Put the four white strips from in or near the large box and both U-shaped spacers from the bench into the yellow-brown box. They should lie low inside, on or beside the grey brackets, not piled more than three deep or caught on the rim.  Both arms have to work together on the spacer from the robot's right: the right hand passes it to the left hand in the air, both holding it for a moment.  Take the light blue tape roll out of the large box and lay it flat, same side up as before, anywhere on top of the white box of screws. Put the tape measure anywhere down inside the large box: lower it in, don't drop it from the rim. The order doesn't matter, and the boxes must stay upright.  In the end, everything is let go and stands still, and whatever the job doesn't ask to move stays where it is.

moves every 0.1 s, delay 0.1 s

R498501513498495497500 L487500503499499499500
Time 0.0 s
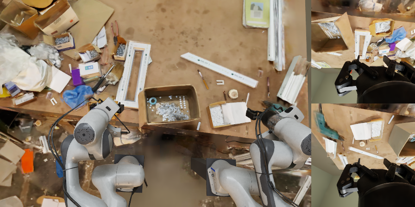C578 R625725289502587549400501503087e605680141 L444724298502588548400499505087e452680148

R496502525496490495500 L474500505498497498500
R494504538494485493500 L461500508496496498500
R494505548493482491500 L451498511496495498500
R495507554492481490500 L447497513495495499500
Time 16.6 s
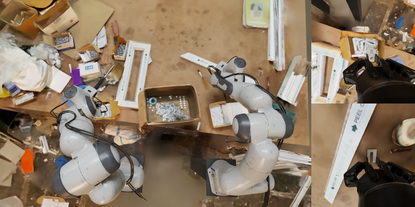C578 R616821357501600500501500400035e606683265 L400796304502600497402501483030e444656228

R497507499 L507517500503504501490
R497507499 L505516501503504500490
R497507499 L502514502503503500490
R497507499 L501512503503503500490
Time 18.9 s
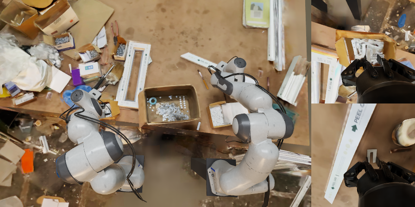C578 R616821357500600500501500400035e606683265 L402807304501600498401501484043e446658237

R497507499
R497507499
R497507499
R497507499
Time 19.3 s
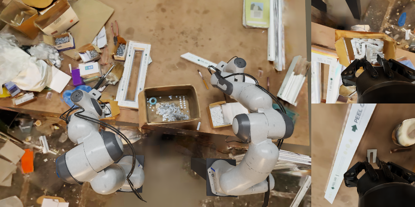C578 R616821357500600500501500400035e606683265 L402807305501600499401501486043e446658237

R497507499
R497507499
R497507499
R497507499
R497507499
R497507499
R497507499
R497507499
R497507499
R497507499
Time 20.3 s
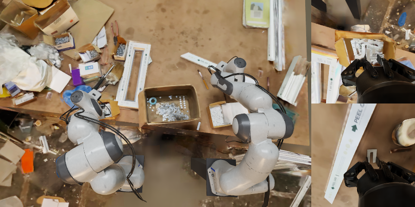C578 R616821357500600500501500400035e606683265 L402807304501600499401501486043e445658236

R497507499
R497507499 L500499502
R497507499
R497507499
R497491499 L502484501
R496476498 L504469501
R491454497499504505490 L509452501500501493500
R486433494498509510490 L514440499500500486500
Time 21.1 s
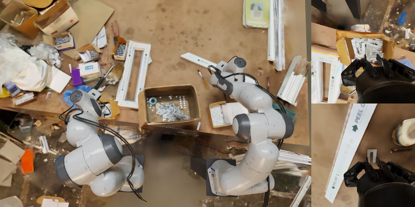C578 R616819357500600501501501400035e606681263 L403802305503600500401503487043e445657231

R478419489497514515490 L518434499500500479500
R473414484496518518490 L520433499501501475500
R466417480495520519490 L524437500502502473500
R460423476494520520490 L526441500501502473500
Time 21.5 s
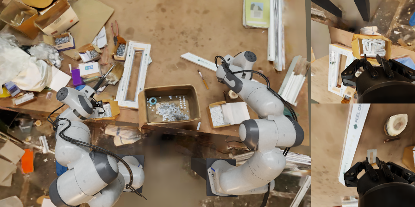C578 R610797358484599501487499401035e608673255 L410784304526597501404526487043e443654218

R454430472492520520490 L529445500501502473506
R451435470491520520490 L530448500500502474506
R450438469490520519490 L531450501500502474507
R451438468489519519490 L530450500500502474500
